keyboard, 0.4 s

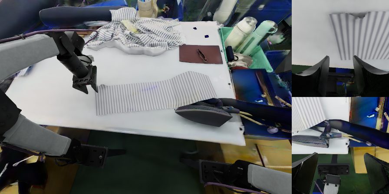R 370 249 182, 5 89 45, 99 0 -12, 87. L -288 478 264, 0 100 1, 99 0 11, 45. Camera 548, -5 91 42, 100 5 0

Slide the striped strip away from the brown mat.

L> x1
